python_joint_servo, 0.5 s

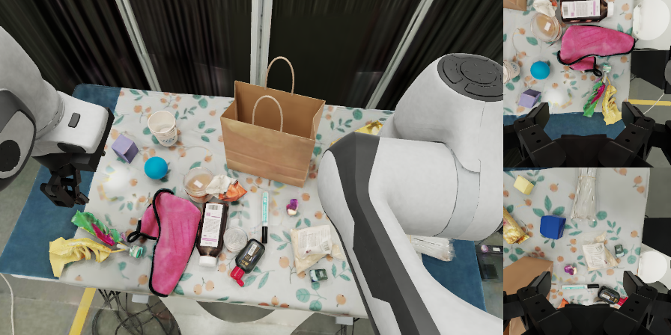R joints 0 -37 0 -153 1 119 45, 357 -248 293, 5 1 -100, -100 0 -5, 85. L joints 0 -41 -1 -152 0 112 45, 336 242 317, 3 1 -100, -100 2 -3, 85. Camera 96 -67 866, 46 4 -89, 10 -100 0
right.servo_j([-0.006, -0.648, 0.005, -2.677, 0.014, 2.078, 0.781])
right.gripper.move(0.085)
left.servo_j([-0.006, -0.723, -0.019, -2.657, -0.008, 1.962, 0.788])
left.gripper.move(0.085)

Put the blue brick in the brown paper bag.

right.servo_j([-0.072, -0.084, -0.005, -2.547, -0.002, 2.471, 0.907])
